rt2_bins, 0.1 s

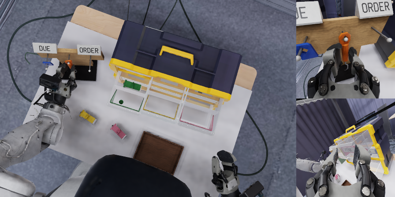R 272 -213 298, 72 59 36, 69 -55 -47, 37. L 391 368 134, 100 7 -6, 7 -100 -1, 16. Camera 204 -8 1376, 14 5 -99, 36 -93 0

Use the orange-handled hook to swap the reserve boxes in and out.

0 128 128 128 128 128 128 177 129 128 128 128 128 128 255
